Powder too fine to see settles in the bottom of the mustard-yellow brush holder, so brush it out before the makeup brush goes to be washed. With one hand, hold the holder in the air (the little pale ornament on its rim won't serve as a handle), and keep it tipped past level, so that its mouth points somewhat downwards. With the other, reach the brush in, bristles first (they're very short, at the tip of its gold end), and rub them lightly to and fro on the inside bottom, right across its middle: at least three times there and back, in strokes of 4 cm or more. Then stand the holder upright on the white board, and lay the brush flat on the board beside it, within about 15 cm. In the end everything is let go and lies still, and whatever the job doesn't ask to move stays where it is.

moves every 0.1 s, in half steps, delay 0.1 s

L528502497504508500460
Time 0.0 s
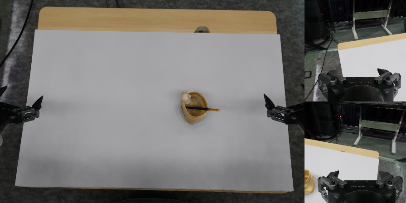C572 R582740334479554581597499526102e594683184 L412745334521560577596500473102e396680187

L556504493508516502460
L571510486506520502460
L573510484506522502460
L573508486508522500466
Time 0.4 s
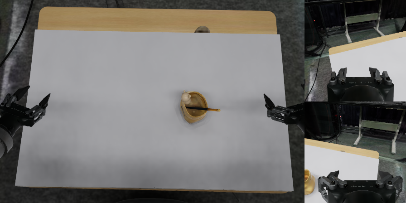C572 R582740334479554581597499526102e594683184 L423745334529555578593503463054e395680187

L544508490504514500480
L544510490504512502493
L560506491508518502500
L575508488508522500500
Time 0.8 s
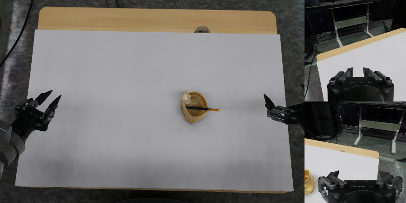C572 R582740334479554581597499526102e594683184 L435747331538552576588506452027e395679188

L542502496506512500500
L544502496506512500500
L562504495508518502500
L576504492510522501500
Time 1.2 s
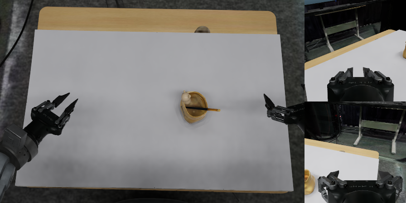C572 R582740334479554581597499526102e594683184 L444747330545549575583509444027e394680189

L542502496506514502500
L542504494504514500500
L560504495508518502500
L574504492510522501500
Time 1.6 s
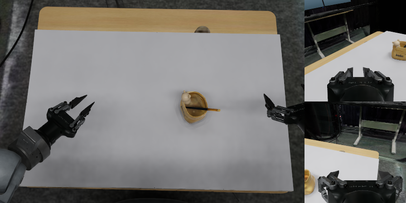C572 R582740334479554581597499526102e594683184 L457748328555545570574513434027e394681192

L546502496506512500500
L542502496506512500500
L562504493508518502500
L574504492508522502500
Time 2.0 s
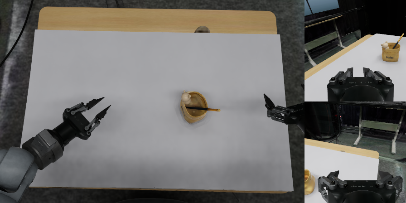C572 R582740334479554581597499526102e594683184 L469749326563542566565518426027e395684196

L546502496506512500500
L542502498506512500500
L560506493508518502500
L574504492510522499500
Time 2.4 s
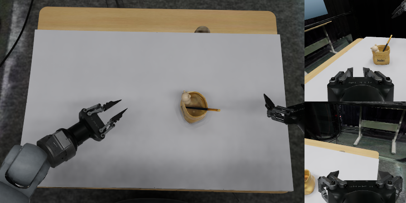C572 R582740334479554581597499526102e594683184 L480750325570539560556522420027e396686200

L546504494506512500500
L542504496506512502500
L560504495508518502500
L576502492508522500500
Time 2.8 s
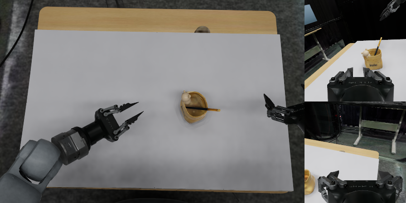C572 R582740334479554581597499526102e594683184 L491751323576536553546527416027e398689205

L544504496504512500500
L542504498506512502500
L560506495510518501500
L576502492510522499500
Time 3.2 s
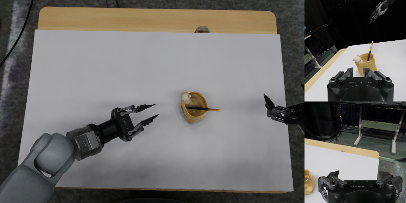C572 R582740334479554581597499526102e594683184 L503751322582534546536532412027e401693211

L544506496504514502500
L542504498506512502500
L552506495508516502500
L558504493506516500500
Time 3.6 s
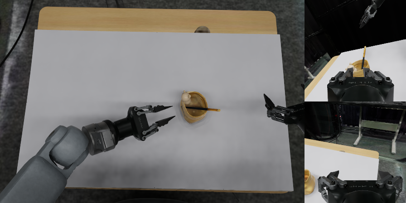C572 R582740334479554581597499526102e594683184 L514752320587532538525537411027e405696217

L542506500504512502500
L526504499504508500500
L522502501504508500500
L522506501502508502500
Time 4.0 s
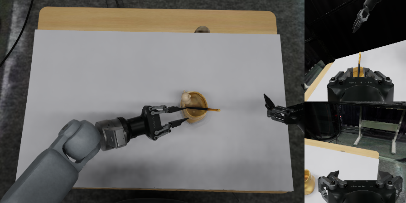C572 R582740334479554581597499526102e594683184 L522753319589531532518540410027e409698222

L522500503504506500500
L518502501504504500500
L516504501502504500500
L516500503502506500500
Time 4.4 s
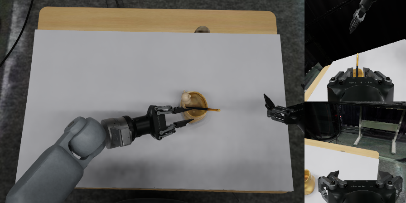C572 R582740334479554581597499526102e594683184 L526754319591531529515541410027e411699225

L514500503
L512500503502504502500
L510500499
L504500502
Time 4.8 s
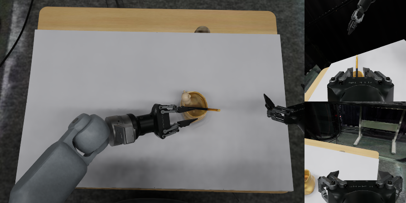C572 R582740334479554581597499526102e594683184 L528754319591531527512542410027e413699227

hold
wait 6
L514504505
L531510510
L541512512
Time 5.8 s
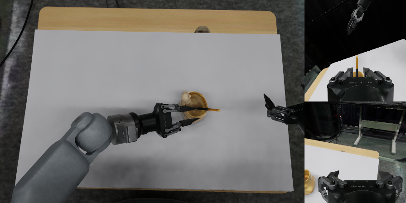C572 R582740334479554581597499526102e594683184 L531755320591531526511543410027e414700229

L541516514
L535514512
L531512510e511502525
L518510509e501498524
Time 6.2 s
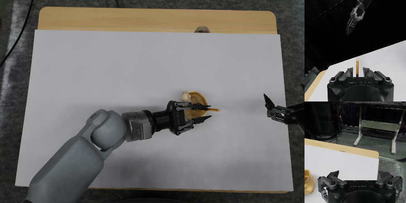C572 R582740334479554581597499526102e594683184 L539757322591531526511543410027e420701232

L510508505
L502506504500498500488
L502502502500498498488
L500500500500500498492
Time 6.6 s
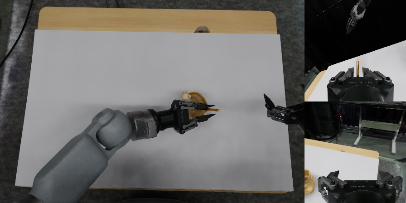C572 R582740334479554581597499526102e594683184 L541758323591531526511543410020e421701235

hold
hold
hold
hold
L500500502500500500485
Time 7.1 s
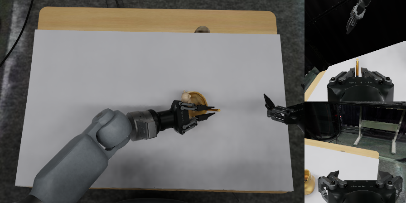C572 R582740334479554581597499526102e594683184 L541758323592531526512543410015e421701235

L500500502500500500485
L500500500500500500494
hold
hold
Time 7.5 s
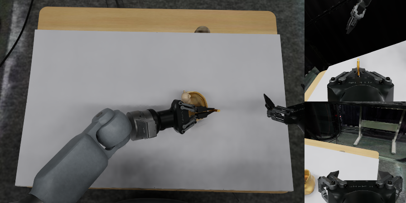C572 R582740334479554581597499526102e594683184 L541758323591531526512543410006e421701235

hold
L506488496
L510474494
L521448487e482496499
L529432479e480494497
L541410476
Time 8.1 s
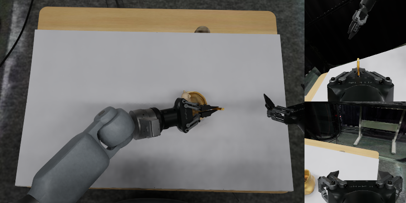C572 R582740334479554581597499526102e594683184 L544751323591531527512542410006e420701235

L545398476
L539398474
L535398478
L523410483e491496512
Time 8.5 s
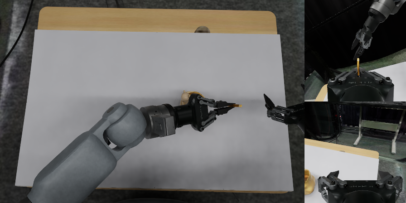C572 R582740334479554581597499526102e594683184 L551732319591531527512542410006e419701235

L515422487e487494517
L506456498
L504482500
hold
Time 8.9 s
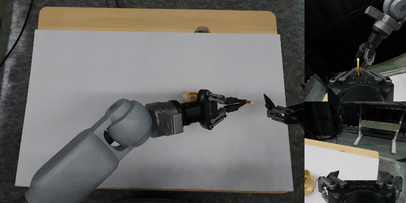C572 R582740334479554581597499526102e594683184 L554720317592530526512543410006e417700237

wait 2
L474506501498502508496
L450510503497506516496
L436512511499506520496
L436518511499508520496
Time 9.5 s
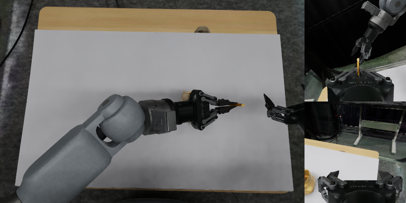C572 R582740334479554581597499526102e594683184 L548723317589538523505541409006e413698239

L442522507497508518496
L442526511497506520496
L440532507497508522496
L444532509497506520496
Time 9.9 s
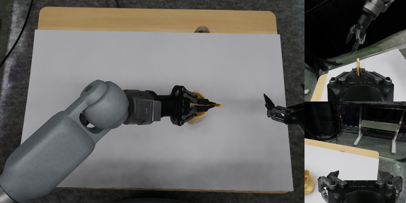C572 R582740334479554581597499526102e594683184 L535728318584552516494539408005e406694244

L444536507497506520496
L442540505497508520496
L444540509497508520496
L446542507497508520496
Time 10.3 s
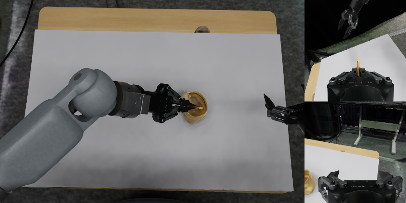C572 R582740334479554581597499526102e594683184 L523736319576564510483535408006e401690249

L444544507497508522496
L446542507497506520496
L448542507497506520496
L444548505497508522496
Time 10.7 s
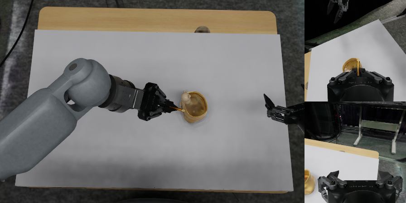C572 R582740334479554581597499526102e594683184 L513745319566575504473529408006e398687254

L446542507497506520496
L446544507495506520496
L446548507495508522496
L448546507497508520496
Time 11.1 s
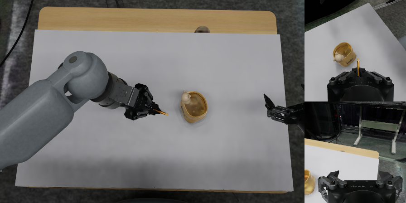C572 R582740334479554581597499526102e594683184 L503753320556583499465522409006e397684258

L450546505497508520496
L448550505497508522496
L452546506497506520496
L456548504495508520496
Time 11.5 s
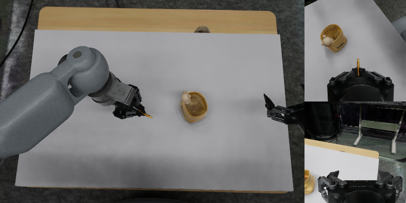C572 R582740334479554581597499526102e594683184 L491764321540591494456513411006e398682264

L458548504495508518496e508484534
L466542506497506516496e504482532
L468534506499504514496
L478528503499502510496
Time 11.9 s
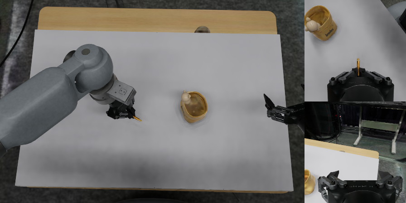C572 R582740334479554581597499526102e594683184 L483773321528595489450505413006e399680269

L486524501498502508496
L490520503500504508496
L492516502500504506496e503488520
L494512502e501486520
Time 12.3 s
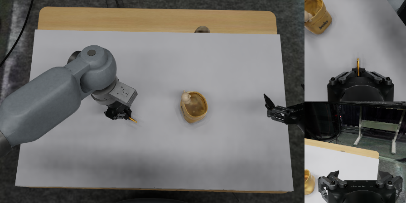C572 R582740334479554581597499526102e594683184 L481777321522597488448501414006e401680271

L492512504
L494514502
L498514500
L502512500
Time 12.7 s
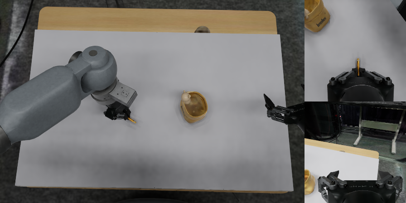C572 R582740334479554581597499526102e594683184 L479779322521597488448501415006e401678273

L502510498e503494512
L502506498e501492510
L496502502
L498500504
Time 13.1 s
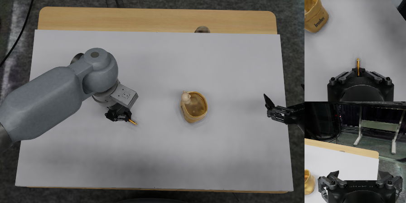C572 R582740334479554581597499526102e594683184 L480781321521597487448500415006e402678274

hold
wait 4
L498500502500500502514
L498500500500500502511
L502498500498500500508
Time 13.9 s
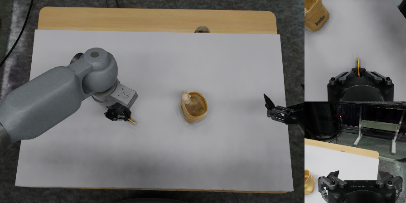C572 R582740334479554581597499526102e594683184 L480781322521597488448500414011e402678274

hold
hold
hold
hold
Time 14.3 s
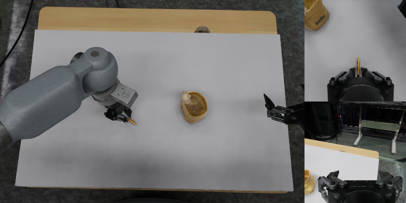C572 R582740334479554581597499526102e594683184 L480781322520597487448500414015e402677274

R480508491 L498488502502500502500
R461518480500498500500 L492480504504500504500
R440526469500496502500 L486474509504500506500
R438528465 L483474511504500508500
R444524467500498502500 L487476511504502506500
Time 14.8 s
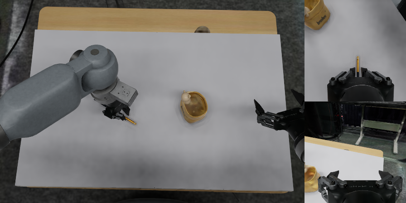C572 R575744330479554582596498527102e591683181 L478777323517598489449500414015e400676275

R444522467502496502500 L482480509504502506500e487474517
R442522465 L477482511504500508500e485472519
R444524465500498504500 L479484515504500506500
R444522465 L479488513504500506500
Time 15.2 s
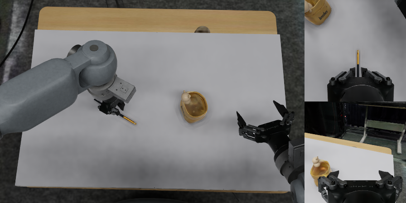C572 R564748324477552582596499528102e586683176 L474773326513599492448500414015e398672278

R444524463500496500500 L473490513504500508500
R444524465 L477490513502502506500
R446522469500498502500 L477492513504502506500e489476515
R440524467502498502500 L471494516504500508500e487472515
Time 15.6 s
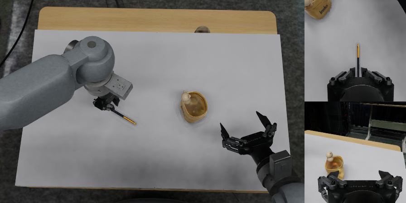C572 R553752318475552582595499530102e582682172 L469771328509599495448500415015e396669279

R444526467 L473494513504500508500
R449528473498498502500 L477498513504500506500
R453526480 L475502511
R459524484500498502500 L479504511502500504500
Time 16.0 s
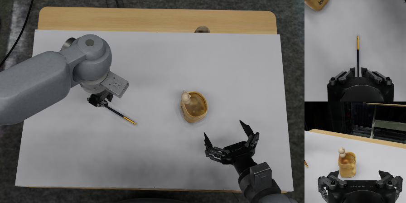C572 R543757312473551582595499532102e578681170 L465770331504600497448500415015e395666281

R465518488e504502506 L483504511502500506500e499484512
R478514493e512500507 L488502507e499484512
R480512501 L490502506
R486510507502498500500 L492506504502498502500
